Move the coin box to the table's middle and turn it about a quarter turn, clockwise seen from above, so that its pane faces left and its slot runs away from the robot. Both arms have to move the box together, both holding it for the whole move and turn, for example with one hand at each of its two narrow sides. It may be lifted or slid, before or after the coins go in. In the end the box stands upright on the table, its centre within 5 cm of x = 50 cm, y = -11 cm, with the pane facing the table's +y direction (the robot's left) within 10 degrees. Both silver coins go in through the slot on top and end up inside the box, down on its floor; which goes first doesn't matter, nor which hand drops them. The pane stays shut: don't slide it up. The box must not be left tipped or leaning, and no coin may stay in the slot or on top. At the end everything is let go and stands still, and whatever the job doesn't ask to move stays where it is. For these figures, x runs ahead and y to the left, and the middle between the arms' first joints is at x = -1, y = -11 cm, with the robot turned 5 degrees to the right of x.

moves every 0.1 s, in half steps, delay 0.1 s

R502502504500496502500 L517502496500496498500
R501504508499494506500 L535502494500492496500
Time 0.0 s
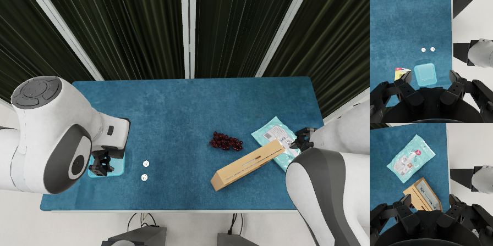C567 R566641278501600502490502401085e554558159 L439645286499600498492498400085e429557170

R504508517497488510500 L564504486503486494500
R506512523496482516500 L588506481503484492500
R503516530496478520500 L603506476503482490500
R497514528496482518500 L576506480505486492500
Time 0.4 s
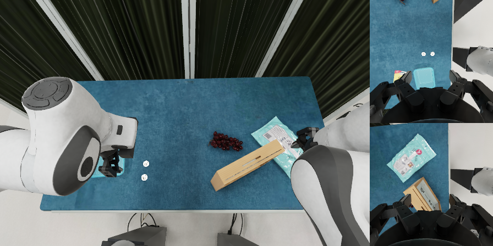C567 R568641279497600501495501400085e555557160 L449645285502600498498498400085e429557170

R495516534494482517500 L575508478505484492500
R494516536494480519500 L577510478505482490500
R496518540494476521500 L591512473505478488500
R496516536494480519500 L577512476505482492500
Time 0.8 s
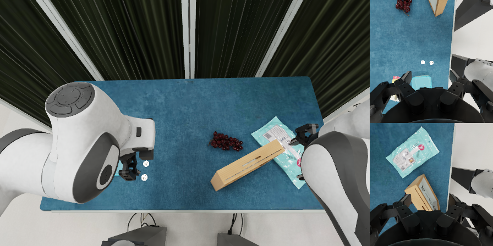C567 R569642282490599499504499400085e557555166 L461645283506600499506499400085e429557169

R498518536494480519500 L579512476505482492500
R496516536494478519500 L581510476505480490500
R496516536494476521500 L591510473505478488500
R497514532494480519500 L573510475505482492500
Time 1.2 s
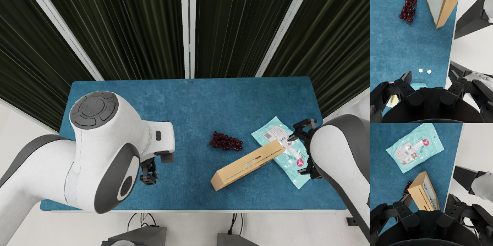C567 R570644286483598497513499401085e560552173 L473646281510599501515500401085e429558169

R497514530492480519500 L575512476505482492500
R497516530492478521500 L579512476505480490500
R497516532492476523500 L591512475505478488500
R497514528492480519500 L573512477503482492500
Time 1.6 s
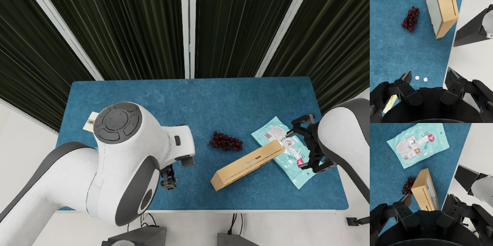C567 R570646289476597493522499402085e562551180 L485646278514599504523501403085e429558168

R499514530492480519500 L577514478503482492500
R497514532492478519500 L580514480503482490500
R499514534492476523500 L593516479503480488500
R499514530492480519500 L576514482501484492500
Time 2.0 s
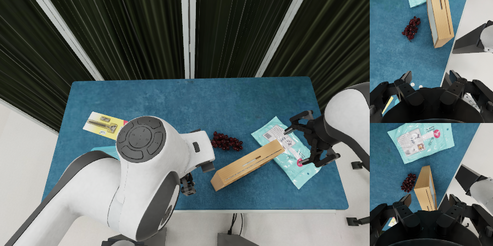C567 R571647292469595489531499405085e563550188 L496647275517598507531502405085e429558168

R499514530492480517500 L576514484501484492500
R499514528492482517500 L572512487501484492500
R495512526494482516500 L571510489499484492500
R498510524494484516500 L566508489499486492500
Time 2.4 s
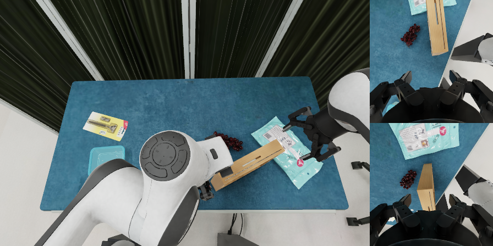C567 R572649295464592484538499407085e564550195 L506648273519598510538502408085e430558169

R498510522495486514500 L557508490499488492500
R496508518495488512500 L547506493499490494500
R496508516495490510500 L541506494499492494500
R495506514497492510500 L535506494498492496500
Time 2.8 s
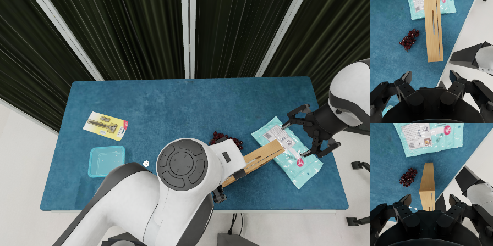C567 R572650297462591481543499410085e564550200 L512648272521597511542502409085e432557170

R495506512497492510500 L533506493498494496500
R495504512497494510500 L533506493498494496500
R495504510497494510500 L533506493498494496500
R493506509497494510500 L531506495498494496500
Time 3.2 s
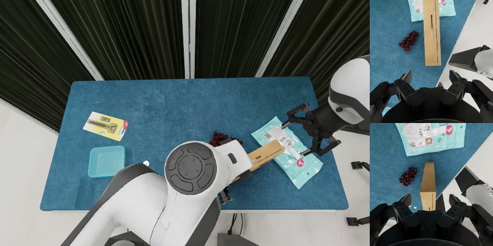C567 R572650298461590480544500410085e564550203 L515648271521597512544501410085e433556171

R493506509497494508500 L525506494498496496500
R493506507497496506500 L519506496
R493504507497496506500 L514506497
R493504505497496506500 L512506497
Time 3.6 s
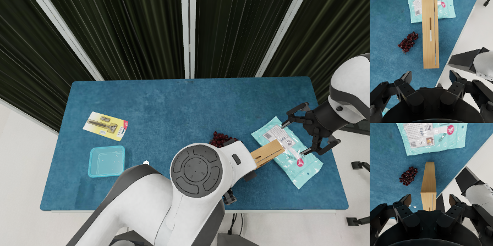C567 R572650298460590480545500411085e564550204 L516648271522597512545501411085e433556172

R493502505497496506500 L512506497
R495504506498498504500 L510506497
R497504506 L508504497
R498502504 L504502498
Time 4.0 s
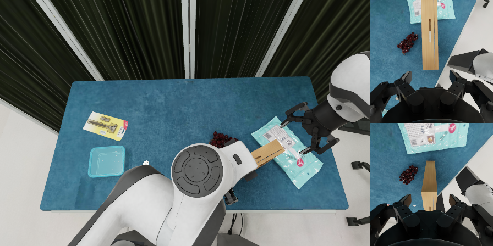C567 R572651299459589479546500411085e564550205 L518649271523597512546500411085e433556173

hold
hold
hold
hold
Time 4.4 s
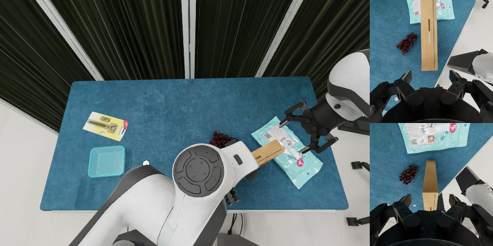C567 R572651299459588478547500411085e564551206 L518649271523597512546500411085e434556174

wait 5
R491518493 L504520504
R483536490 L507540507
R473552485500500500481 L511558509500500500481
R471562487502500500481 L509568507498500502481
R473562489502500498484 L507566507498500502484
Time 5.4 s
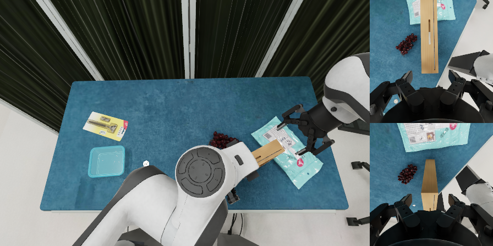C567 R569655297458588477547499411072e564551207 L520654271524596512546500411072e435554177

R479554494502500498493 L505556507498500502494
R484546496 L503546508
R488536501 L501534508
R490532501 L499528508
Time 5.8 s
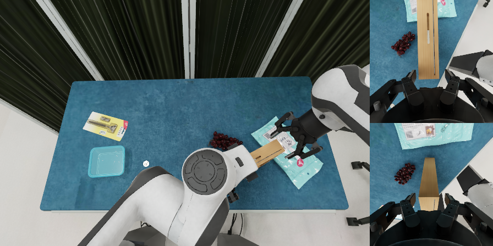C567 R566660296458587476547499412066e563551207 L521661272523597511545499411066e437553182

R492532501 L497526508
R490532501 L497526508
R490534501 L497526506
R490534501 L497526506
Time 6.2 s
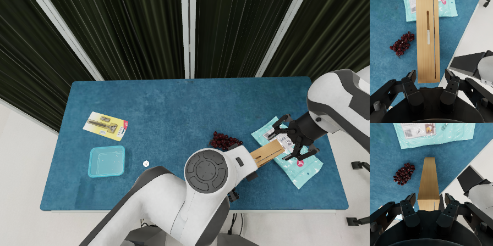C567 R565662295457587476546499411066e563551207 L522663272524597511545499411066e439552185

R492528503 L495522506
R496524504 L493516505
R497518506 L491512505
R497516506 L491508505
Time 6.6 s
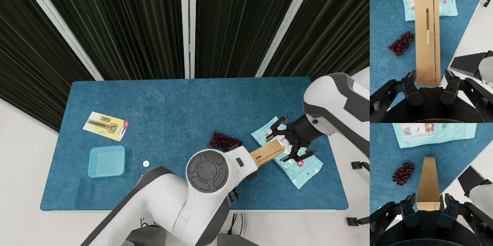C567 R565664294458587476547499411066e563551208 L523665272524597511545499411066e440552187

R497516506 L491508505
R497516506 L491508505
R498514504 L492506503
R500510502 L494506501
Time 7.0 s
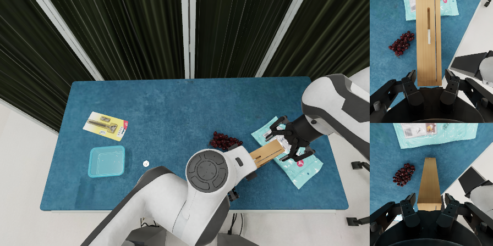C567 R564665295458588477547499411066e563551208 L522666273523597511546499411066e440552187

R502506502 L496502502
hold
hold
hold
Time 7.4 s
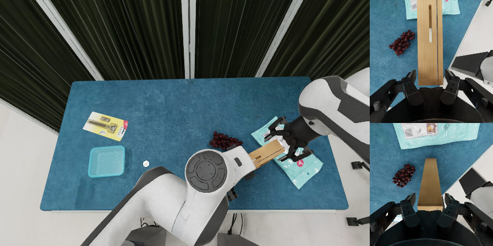C567 R564666295459588478547500412066e563551208 L522666273523597511546500411066e440552187

hold
R502498500500500500460 L500498500502500500460
R502498500500500500460 L500498500502500500460
R500498500500500500460 L500498500502500500460
R500498500500500500460 L498500500500500500460
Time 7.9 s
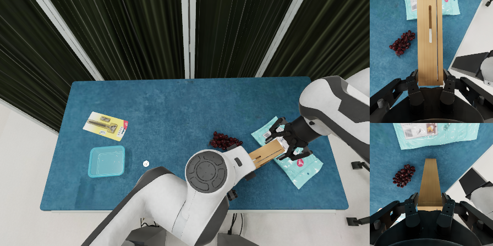C567 R564666295459588478547500411044e563551208 L522666273523597512546500411043e440552187

R500498500500500500460 L498500498500500500460
R500498500500500500460 L498500498500500500460
R500498500500500500460 L498500498500500500460
R500498500500500500460
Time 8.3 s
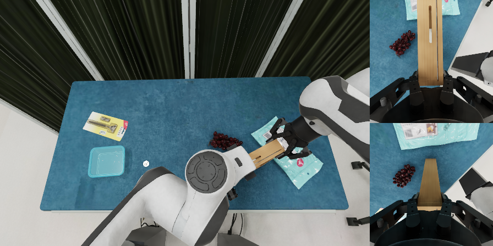C567 R564666295459588478547500411043e563551208 L522666273523597512546500411043e440552187

R500486500 L498488500
R498474500 L498476500
R494460497500510500490 L487462511500510500490
R490444495500518500490 L476446520500518500490
R479446490500534500490 L458448540500534500490
R474454483500546500490 L444456553498546500490
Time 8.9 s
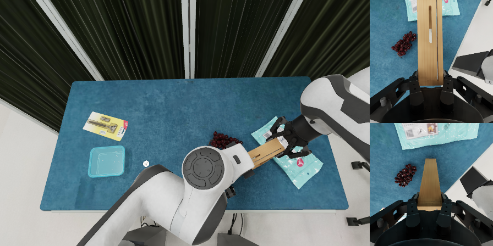C567 R563663296457588480542500409043e563550205 L519663276524596512541501409043e439552187

R466468474500556500490 L437470562498556502490
R463480470500560500490 L437480566498560502490
R461488468500562498490 L441488570498562502490
R459490468498564498490 L446492575498564502490
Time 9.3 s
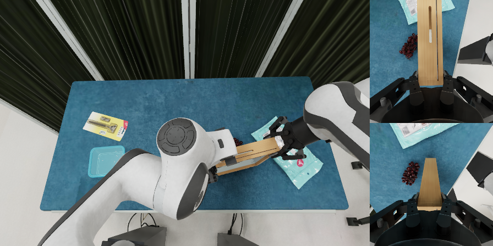C567 R557660294453588492519501402043e563550195 L510660286527596506518501402043e437551191

R457490471498566498490 L451492581498566504490
R454490473498566498490 L457492586498566504490
R450490477498568498490 L461492588498568504490
R448490477498568498490 L465492589498568504490
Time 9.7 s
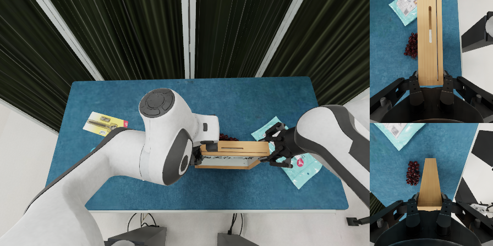C567 R550660292453588505491501400043e562550184 L502660296527596499490501401043e437550201

R442490478498568500490 L469494589498568504490
R440490480498568500490 L473494590498568504490
R435490483498568500490 L479494588498568504490
R431488485500568500490 L481494589496568502490
